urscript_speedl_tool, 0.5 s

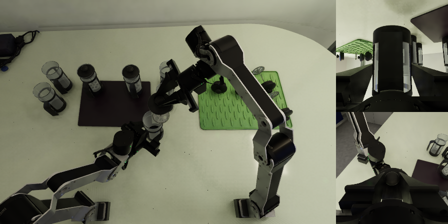R -31 532 287, -79 52 -31, -37 -2 93, 26. L -63 753 286, 55 44 70, -79 0 62, 69. Camera 867, -1 91 42, 100 1 0

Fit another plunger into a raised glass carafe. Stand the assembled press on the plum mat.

speedl(in_tool([0.004, 0.004, 0.016, 0.02, 0.02, 0.04]), a=5) # right
rq_move(255) # right
speedl(in_tool([-0.003, -0.013, 0.008, 0.03, 0.01, 0.02]), a=5) # left
rq_move(175) # left
